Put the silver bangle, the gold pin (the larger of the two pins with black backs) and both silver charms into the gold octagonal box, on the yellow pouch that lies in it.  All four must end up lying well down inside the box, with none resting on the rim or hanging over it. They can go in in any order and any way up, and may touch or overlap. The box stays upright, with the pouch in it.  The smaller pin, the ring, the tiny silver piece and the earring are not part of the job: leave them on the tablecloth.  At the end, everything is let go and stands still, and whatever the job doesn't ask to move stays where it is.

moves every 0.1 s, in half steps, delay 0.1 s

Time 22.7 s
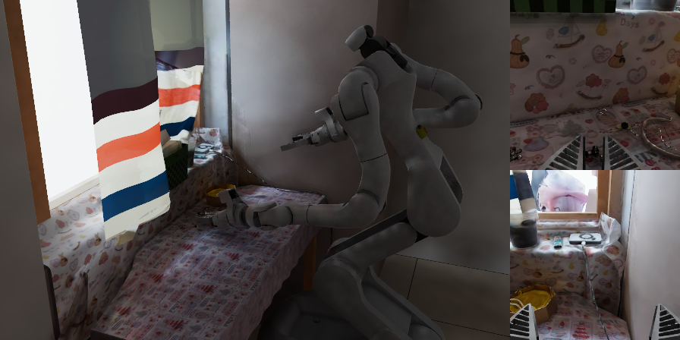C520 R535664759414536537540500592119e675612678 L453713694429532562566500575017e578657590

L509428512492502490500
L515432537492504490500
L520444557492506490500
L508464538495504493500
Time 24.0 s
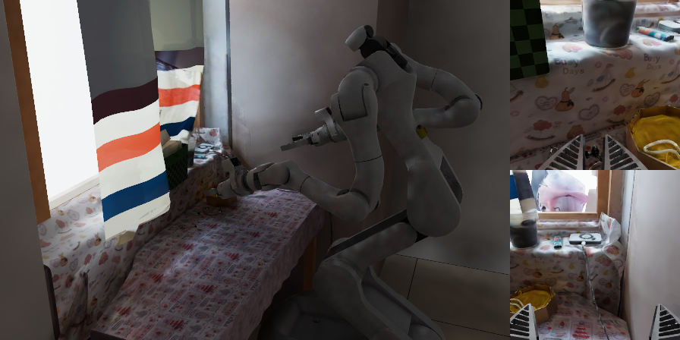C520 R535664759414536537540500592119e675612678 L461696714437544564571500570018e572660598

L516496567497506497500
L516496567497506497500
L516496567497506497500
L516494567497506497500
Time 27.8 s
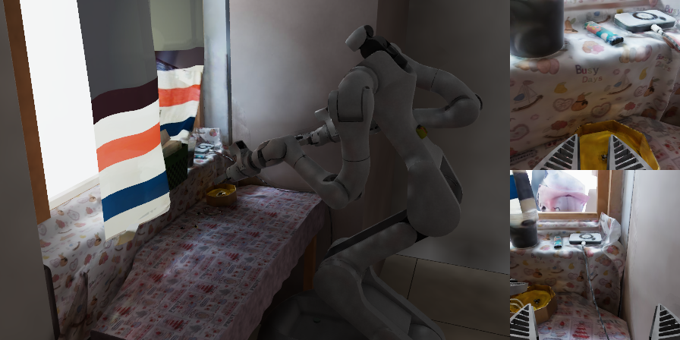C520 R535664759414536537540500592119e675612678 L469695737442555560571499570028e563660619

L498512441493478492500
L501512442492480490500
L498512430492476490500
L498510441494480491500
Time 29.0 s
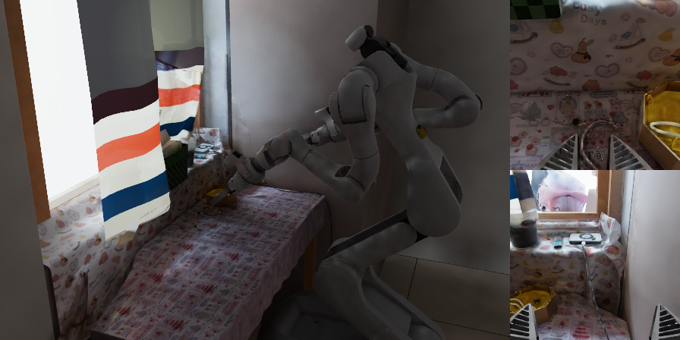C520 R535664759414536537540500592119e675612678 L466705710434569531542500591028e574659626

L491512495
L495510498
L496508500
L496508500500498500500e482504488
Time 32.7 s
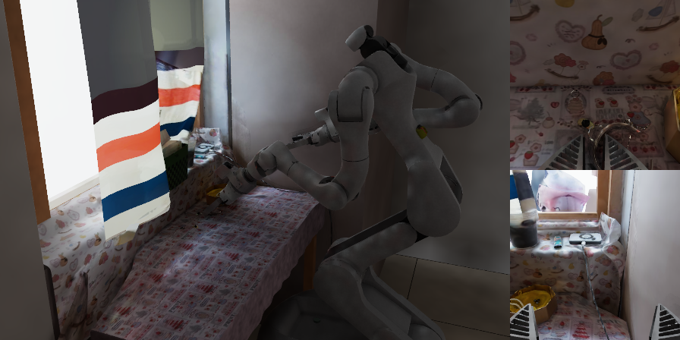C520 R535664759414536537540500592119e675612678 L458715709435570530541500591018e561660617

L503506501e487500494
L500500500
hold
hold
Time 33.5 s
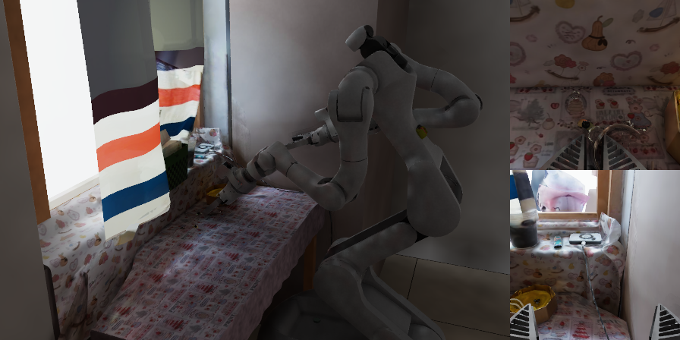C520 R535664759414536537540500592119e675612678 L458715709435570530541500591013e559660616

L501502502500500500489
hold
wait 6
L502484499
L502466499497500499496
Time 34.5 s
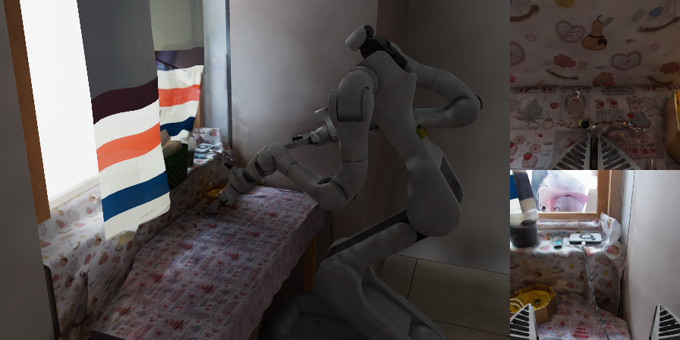C520 R535664759414536537540500592119e675612678 L458715710435570530541500591004e559660616

L501436502501502502496
L498414507505504507496
L504418520504510509496
L511430539504516509496
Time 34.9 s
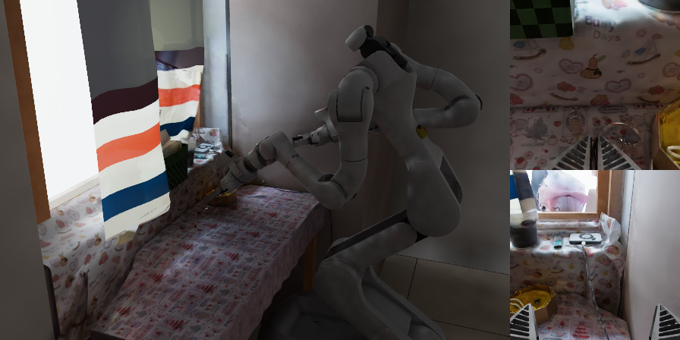C520 R535664759414536537540500592119e675612678 L459702711434568532543500590004e559660618

L506460526502512506496
L500486506e484498491
hold
L497498497
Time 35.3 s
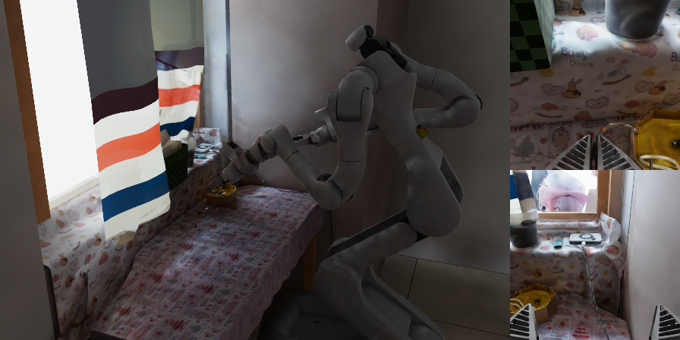C520 R535664759414536537540500592119e675612678 L460696715434565537549500587003e556660617

hold
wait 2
L504498531500514500496
L507498562500528500496
L505500545500522500496
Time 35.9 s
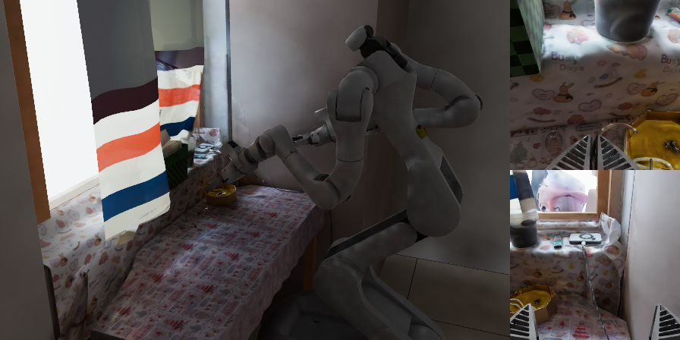C520 R535664759414536537540500592119e675612678 L461695720436565542555499584003e553659616

L502500542501522502496
L510504563501530502496
L501500545499522503496
L495502543499522503497e431472484
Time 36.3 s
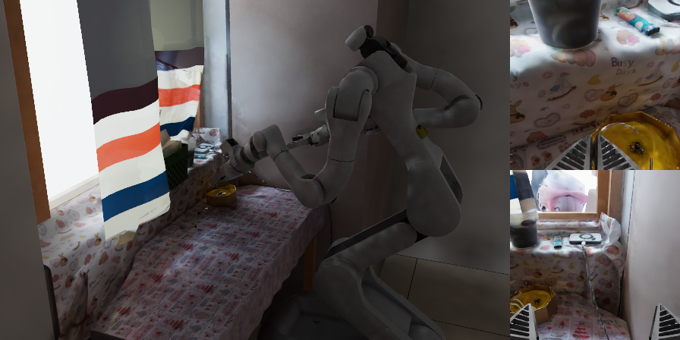C520 R535664759414536537540500592119e675612678 L463695731445564553569500573003e542656614

L503510557500530500497e418464483
L487506531499518503497
L484518513496504500497
L493532514493502494497
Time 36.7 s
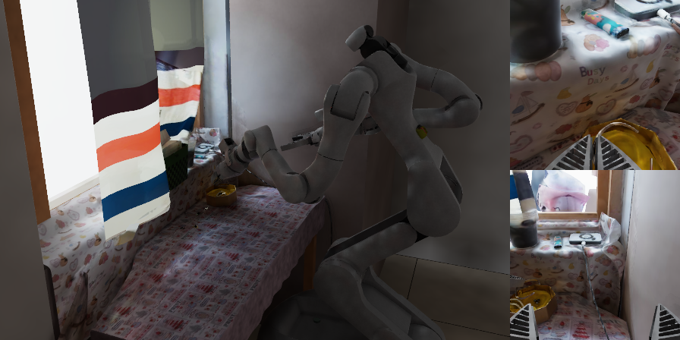C520 R535664759414536537540500592119e675612678 L463698739453565560578500562003e531651612

L495532515493500494497
L496526510494500496497
L497522508494500496497e478486509
L494512502e479486502
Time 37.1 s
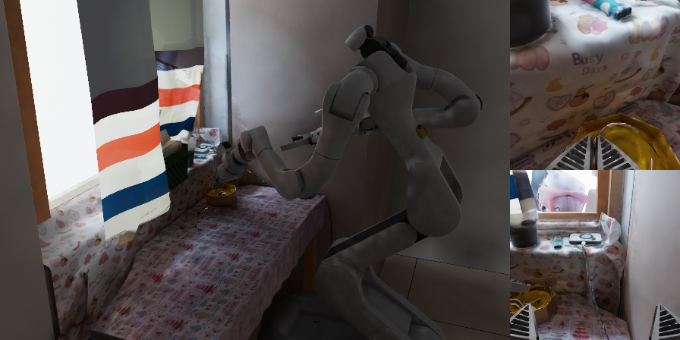C520 R535664759414536537540500592119e675612678 L463704741456569557579500561003e528650616

L490508497
L496512500
L500514500
L500512500
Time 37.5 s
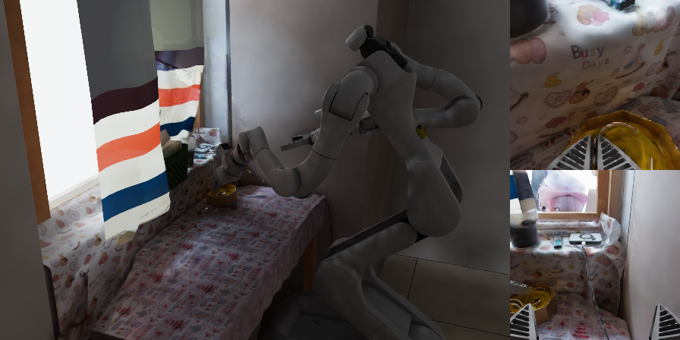C520 R535664759414536537540500592119e675612678 L462706742456570556579500562003e526648617

L497512499
L499514498e487492494
L499512498e487492494
L490504496500500500514
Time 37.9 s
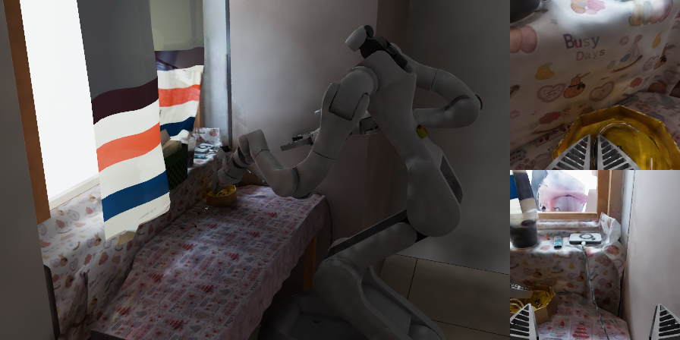C520 R535664759414536537540500592119e675612678 L463708742456570556579500561003e525648616

L496502500499500498512
L501500502499500498510
hold
L499502496
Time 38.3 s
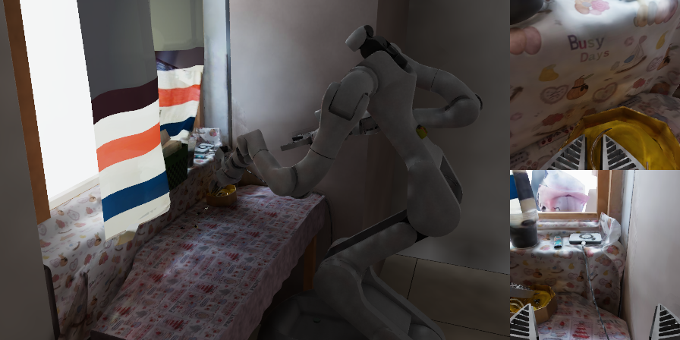C520 R535664759414536537540500592119e675612678 L462708742456570556579500561014e524647616

L499502496
L501504497
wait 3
L505458491507500506500
L509416484513500510500
L507438458513498512519
L503474436513496510519
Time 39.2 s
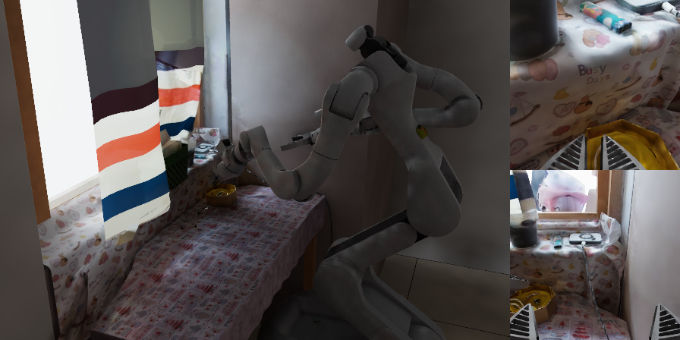C520 R535664759414536537540500592119e675612678 L462698739453565560579500562018e526648610

L498490436510494509510
L496498435508494510500
L496504431510494509500
L496510431507494508500
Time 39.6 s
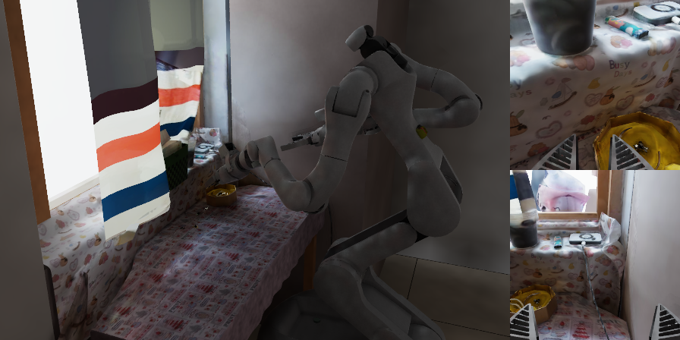C520 R535664759414536537540500592119e675612678 L461695726446557562576500565032e534650595

L496512431507494508500
L496510431510494509500
L499512432507496508500
L501516433507496508500
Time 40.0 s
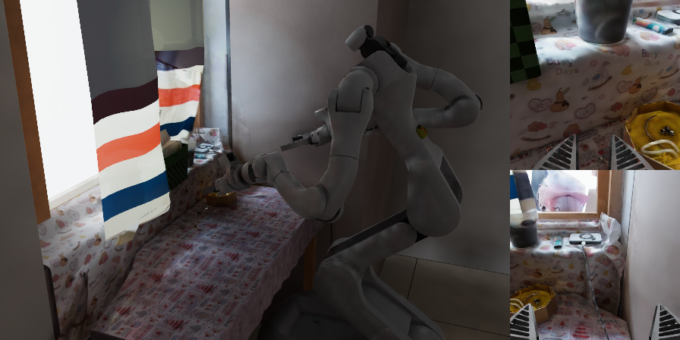C520 R535664759414536537540500592119e675612678 L459697712440550563573501569032e542648580

L498516430507494508500
L501522433507494506500
L499524434507496506500
L499524432507496508500
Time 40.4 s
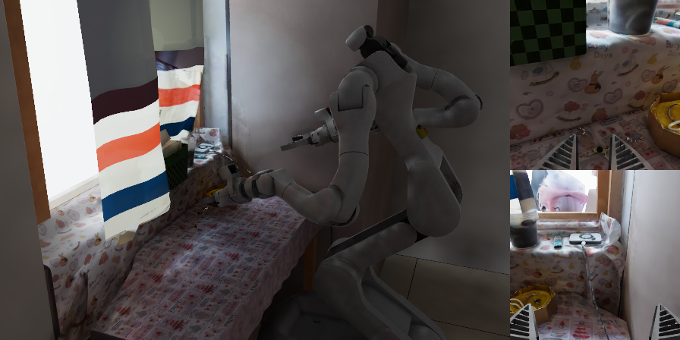C520 R535664759414536537540500592119e675612678 L458700698435544563570500572032e550644569

L500524435507496508500e548488470
L501524437507496506500e547492477
L503524443507496506500
L503520454507496506500
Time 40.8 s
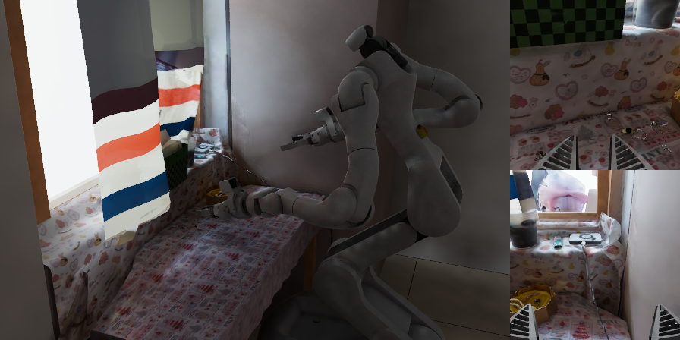C520 R535664759414536537540500592119e675612678 L456704685431537562567500574032e558641563

L502514462506498504500
L503506480
L497508499
L491510510
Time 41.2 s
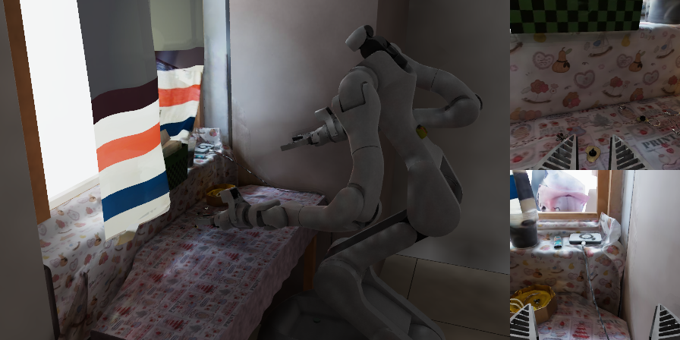C520 R535664759414536537540500592119e675612678 L456707678429534562566499576032e561641562

L489508515501500504500
L489504515
L493500514
L494498511
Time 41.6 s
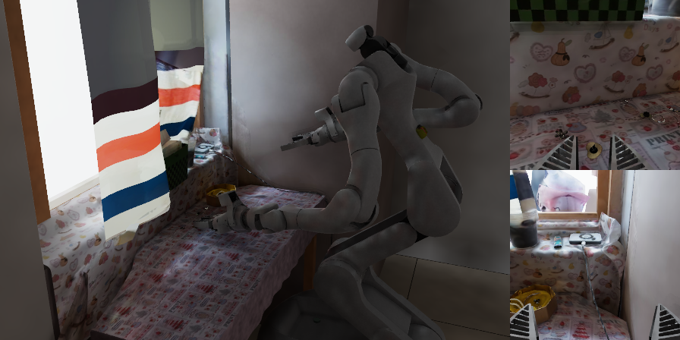C520 R535664759414536537540500592119e675612678 L454711680429534561565499576032e560643564

L496500510
L496500510
L496500512503502503500
L496498512
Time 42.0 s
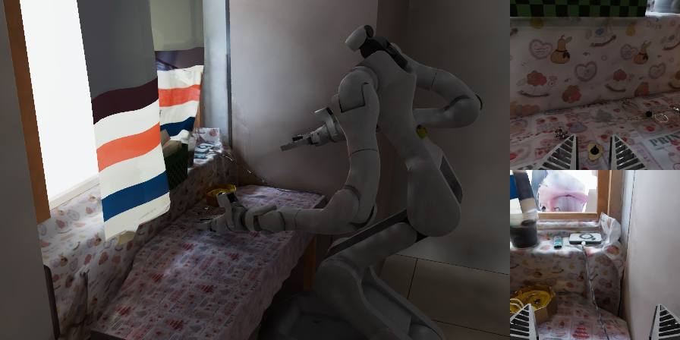C520 R535664759414536537540500592119e675612678 L453712681429534561565499576032e559644565

L499494509
L500492506
L502492506
L502492506
L500494506
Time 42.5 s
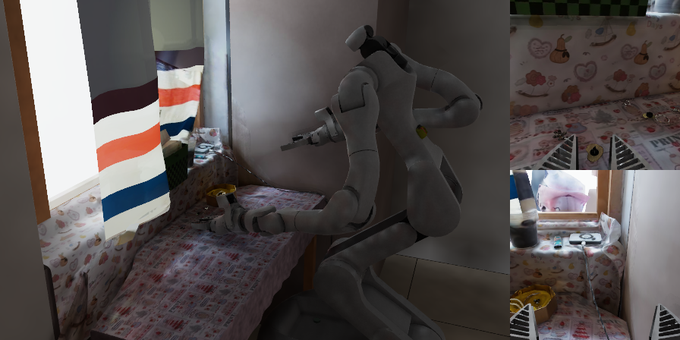C520 R535664759414536537540500592119e675612678 L453712681428533562565499576032e559644566

L502496506
L501498504
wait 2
L493506505
L486512508
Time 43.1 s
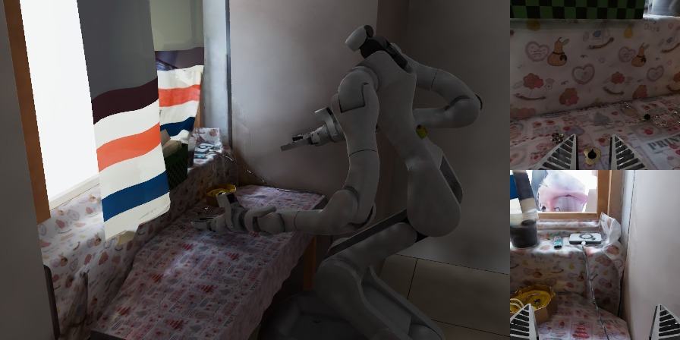C520 R535664759414536537540500592119e675612678 L453712682429532562566499575032e559645567

L487512505
L493510503
L496506501500500500473
L498502501500500500473
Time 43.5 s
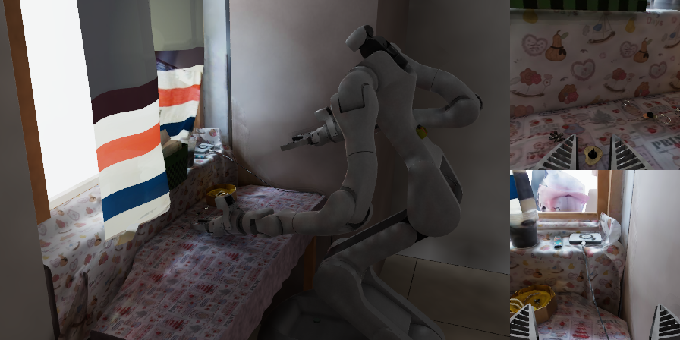C520 R535664759414536537540500592119e675612678 L451714683429532562566499575023e558646568

L500500500500500500491
hold
hold
hold
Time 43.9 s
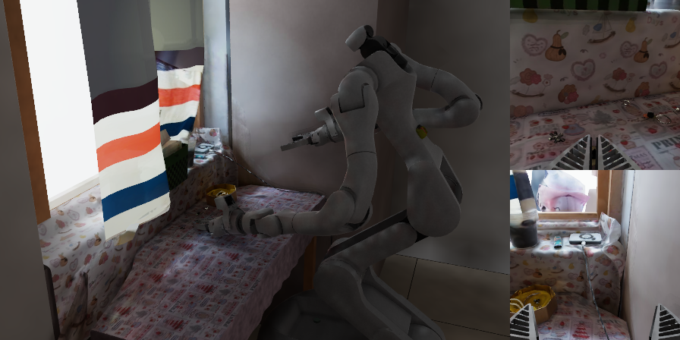C520 R535664759414536537540500592119e675612678 L451714683429532562566499575004e558646568

L499482498
L499464498
L501446504494500496500
L506434510489502489500
L516436535489504487500
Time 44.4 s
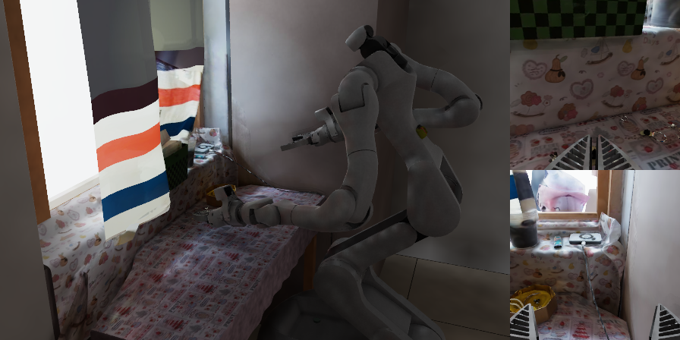C520 R535664759414536537540500592119e675612678 L451704684429534562566500575004e557644566

L522448556489506489500
L511468539493504494500
L500486511e499506509
Le508506503
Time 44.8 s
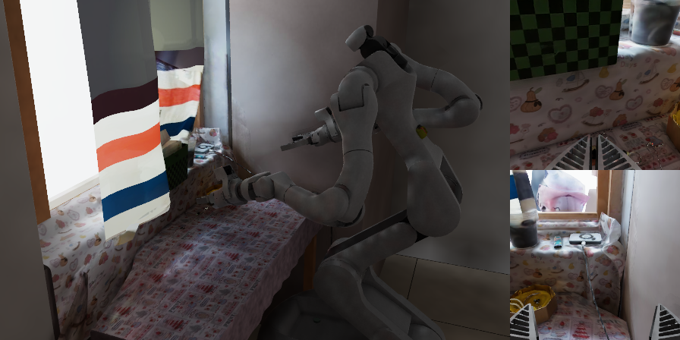C520 R535664759414536537540500592119e675612678 L453695692433541562568500573004e553642566

L502504499
L501506497
L501506497
L501504497
L501504497
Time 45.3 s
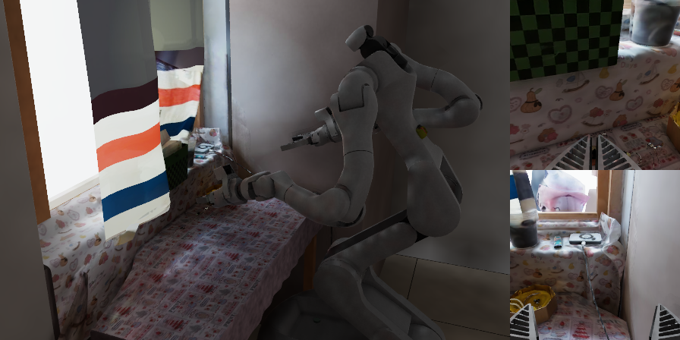C520 R535664759414536537540500592119e675612678 L453695692433542562568500573004e553643566

hold
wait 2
L507500529499504498500
L515498559499506498500
L510492569497504499500
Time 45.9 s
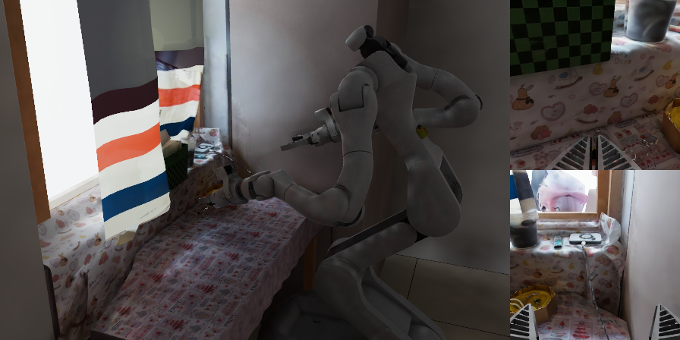C520 R535664759414536537540500592119e675612678 L455697695435543563570500572004e552644568

L505490567497504499500
L507488571497506499500
L508490568
L508490568499504498500e481522555
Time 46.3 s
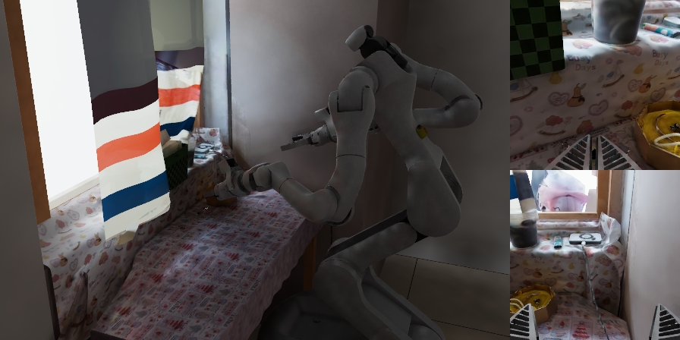C520 R535664759414536537540500592119e675612678 L459696709439546564572500569004e547648577

L509492572499506498500
L512492573499506498500
L509490572497506499500
L509490572497504499500
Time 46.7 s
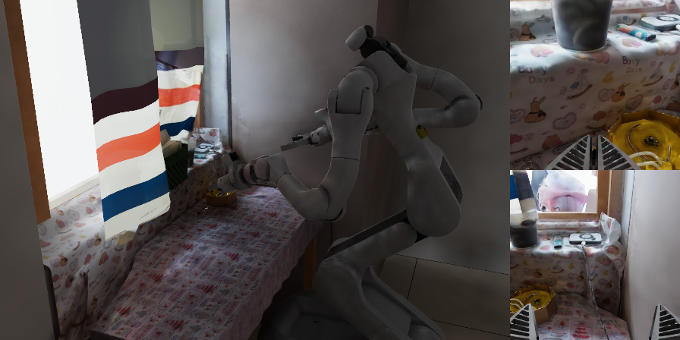C520 R535664759414536537540500592119e675612678 L462696723442548566575500566004e543652588

L508490568497504499500
L508494570497506499500
L507498571497506499500
L506500564e487504559
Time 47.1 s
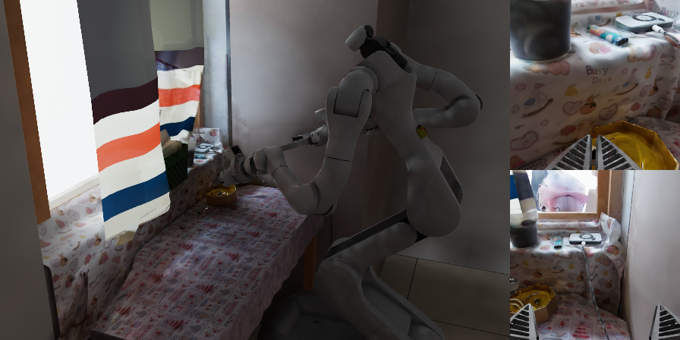C520 R535664759414536537540500592119e675612678 L465696737446551567578500562004e538653599

L500496537e497504536
L499512520
L495526515
L495524515
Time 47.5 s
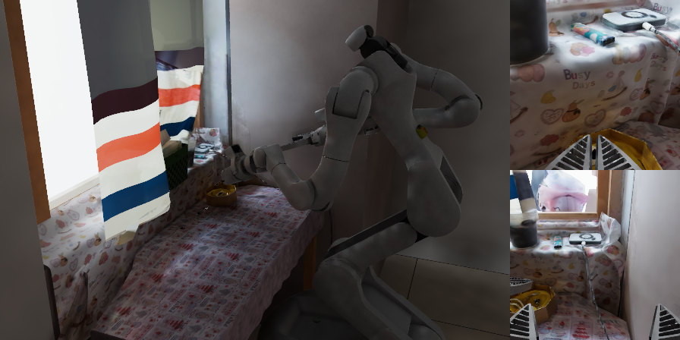C520 R535664759414536537540500592119e675612678 L465699743447551567578500562004e537654606

L494516513
L496514512
L497504510
L498502507
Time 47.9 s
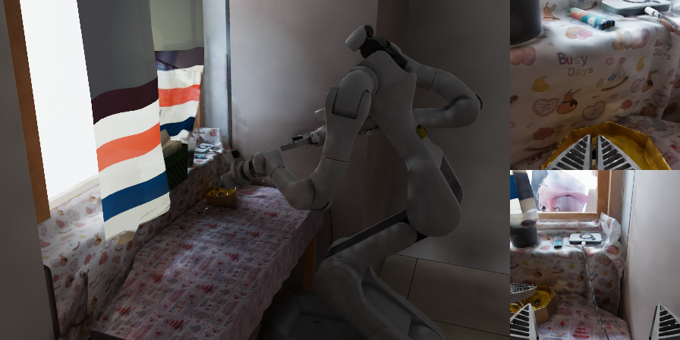C520 R535664759414536537540500592119e675612678 L465704745447552567578500562004e536654607

L498502507
L498504507
L498504507
L498504505
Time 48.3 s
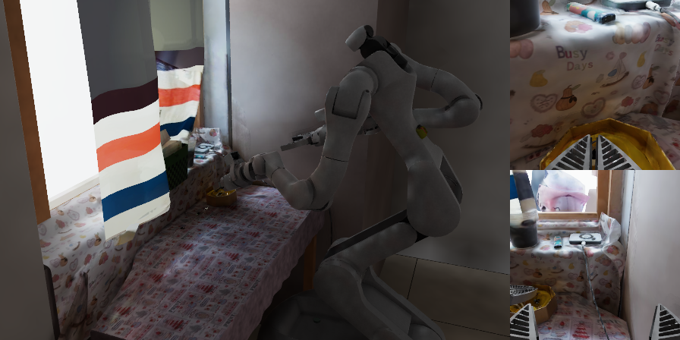C520 R535664759414536537540500592119e675612678 L465706745447551567578500562004e536654607

L500504504
L500502504
L500498504502502499520
L500496504502502499520
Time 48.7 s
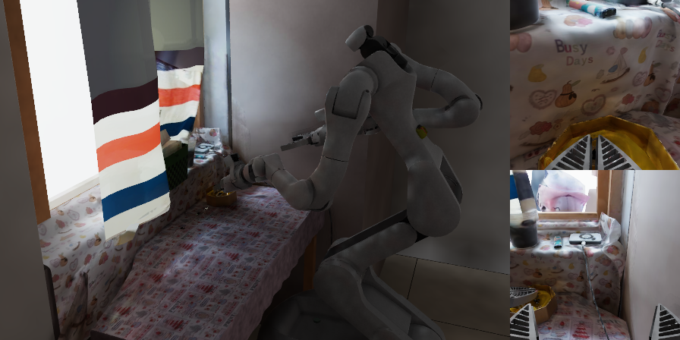C520 R535664759414536537540500592119e675612678 L465707745447551567579500562008e536654607

L497496503500500500512
L499496503
hold
hold
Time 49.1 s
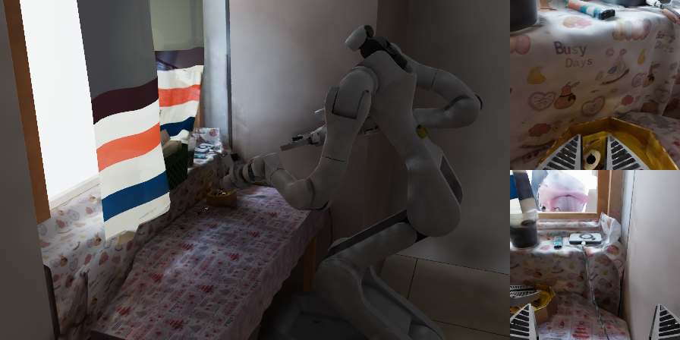C520 R535664759414536537540500592119e675612678 L464707746447551568579500562022e536653607

hold
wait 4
L503456486500500500511
L504412473501500502511
L493438449503498503506
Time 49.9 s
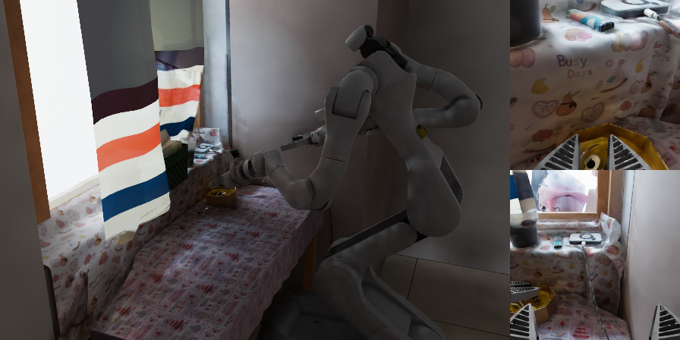C520 R535664759414536537540500592119e675612678 L465703745447551568579500562027e536653607

L486484432503496503500
L483506425503494503500
L492502454
L492506454503496503500
